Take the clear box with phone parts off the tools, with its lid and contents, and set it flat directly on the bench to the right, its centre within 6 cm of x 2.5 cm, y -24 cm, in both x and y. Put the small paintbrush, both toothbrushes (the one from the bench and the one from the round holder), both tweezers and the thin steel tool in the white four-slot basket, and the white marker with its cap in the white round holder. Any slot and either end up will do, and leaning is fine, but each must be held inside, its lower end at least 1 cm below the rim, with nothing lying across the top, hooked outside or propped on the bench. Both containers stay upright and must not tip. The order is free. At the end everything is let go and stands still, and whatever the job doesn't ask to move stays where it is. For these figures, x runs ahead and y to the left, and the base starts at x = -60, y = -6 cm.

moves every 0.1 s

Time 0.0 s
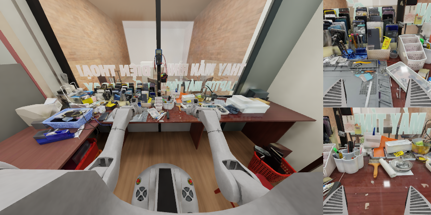C531 R567615439501543590600501499118e553592281 L448614440500544590600502499119e437591284 E500530

R498500496499499500500 L499499498 E498502
R496500491498498500500 L498499495499502500500
R492499481497495499500 L495500489498504501500
R488500472495492498500 L492500485497506501500
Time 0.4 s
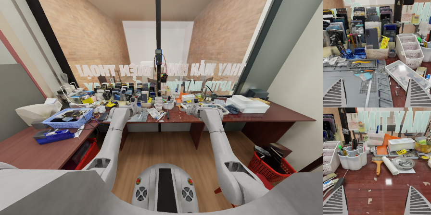C531 R564615434496546589600500504118e555593280 L447613438504545589600502494119e434591283 E500530

R487500467494491498500 L490500482496506501500
R487500466494491498500 L488500482496506502500
R488500468494492498500 L490500483497506502500
R488500467494492498500 L489499482497506502500
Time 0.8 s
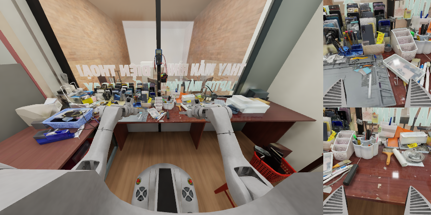C531 R558614421487554583599499516118e562595276 L444612431511550586599504485119e425590281 E500530

R487500466494491498500 L490499481496507501500
R487500465494490498500 L489499481496507502500
R493500479496494498500 L491500488498504502500
R496501478495495497500 L492501488498504501500
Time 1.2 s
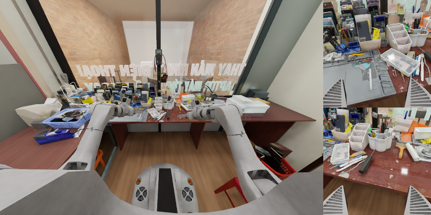C531 R552614410478559578596500528118e573595274 L441611425518553583597505476119e416587279 E500530

R495500471493494496500e570480507 L493500484496506501500
R495499462492492495500e571476506 L489499481496506502500
R491500457491491495500e563474506 L488497481496507502500
R487500457491491495500e551475506 L488499479496508502500
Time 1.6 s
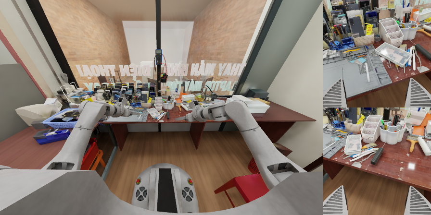C531 R545615399471565570593501537118e589590276 L438611418525558578594504466119e407582276 E500530

R487499462493492495500e538478507 L487499482497506502500
R484499472495495495500e519486508 L489499482497506502500
R480500482497498496500 L491498480496508501500
R477499487497498498500 L489498482496507502500e476477491
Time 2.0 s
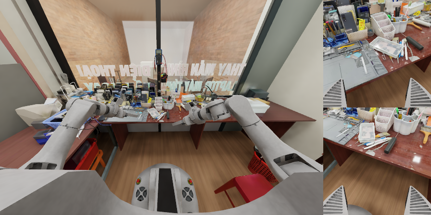C531 R536616387470572562590500544118e596585280 L435610411532562571590504456119e398575273 E500530

R471502487497499499500e498495511 L487498484497506502500
R471503491498501499500e506489512 L488499483497507502500
R472501494498501498500 L489499482497507502500
R471499494498501498500 L488498482497507502500
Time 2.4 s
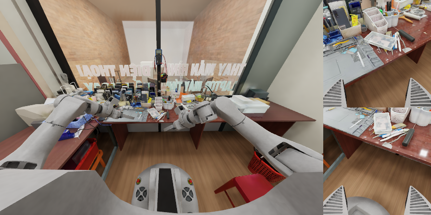C531 R520622378470578555589502546118e600579285 L431609404538566565585503447119e391567269 E500530

R479492503500503498500e537436537 L489499482496507502500
R480486508502504498500 L489499482496506502500
R488481513503503500500 L493499489498504501500
R483480512503502500500e501457529 L493499489498504501500e490483493
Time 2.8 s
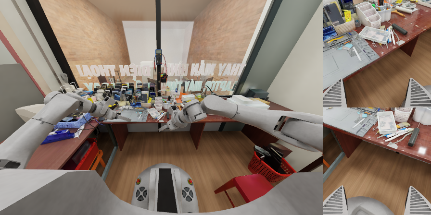C531 R513621378473579555590501544118e608561296 L428609399541569560581503441119e387561267 E500530

R472499494499501499500e493450535 L493498485497506501500
R465486503501501500500 L488499482497507502500
R475481510 L493500489498504501500
R477492502501500499500e481469523 L493500490498504501500
